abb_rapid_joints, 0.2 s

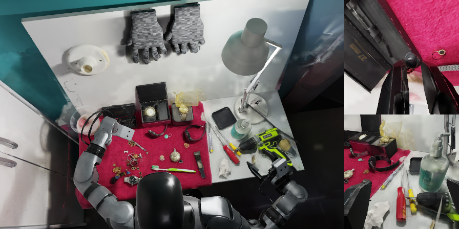R joints 21 -38 -62 2 34 22 85, 164 -347 173, 84 48 -26, 47 -88 -9, 80. L joints -78 58 -70 21 17 3 -72, 368 208 77, 23 10 -97, -89 43 -16, 16. Camera 3 -24 1089, 38 -3 -93, -11 -99 -2
T_ROB_R: MoveAbsJ [21.5,-37.6,-62.3,1.7,34.2,22.3,84.9], vmax, fine, tool0;
T_ROB_R: g_MoveTo 79.8;
T_ROB_L: MoveAbsJ [-78.0,58.5,-69.6,21.1,17.5,3.1,-71.6], vmax, fine, tool0;
T_ROB_L: g_MoveTo 16.4;

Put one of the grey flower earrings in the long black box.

T_ROB_L: MoveAbsJ [-81.4,51.7,-81.3,36.9,18.0,-9.6,-58.9], vmax, fine, tool0;
T_ROB_L: g_MoveTo 1.3;
